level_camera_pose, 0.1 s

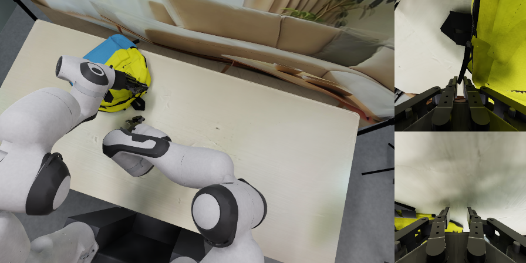R -306 981 265, -61 69 40, -55 0 -84, 30. L -229 926 424, 64 76 13, -54 32 78, 10. Camera 1003, 0 97 24, 100 0 0
R424745316439569540445500416030 L443731356564576513446532578010

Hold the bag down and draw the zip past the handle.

R431739323441567545438499421071 L442731356572570498469534589000
